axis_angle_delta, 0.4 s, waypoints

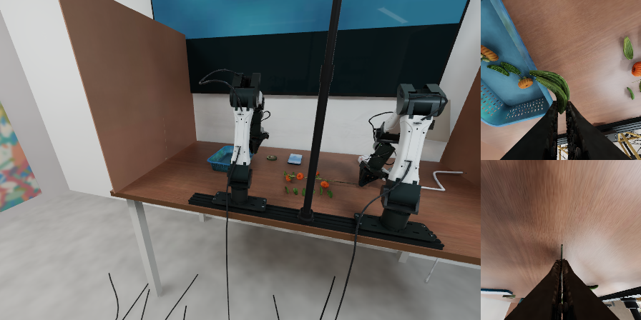R 302 -245 21, -4 31 -95, -99 -12 0, 1. L 324 263 122, -2 0 -100, -40 -92 1, 13. Camera -597 77 459, 89 25 -38, 27 -96 0

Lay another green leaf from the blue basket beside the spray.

right position: 0.0 -0.1 0.0; rotation: -0.15 0.56 -0.81 0.2; gripper: 0.0
left position: -0.3 -13.9 -0.4; rotation: 0.02 -0.03 -1.00 6.0; gripper: 0.9
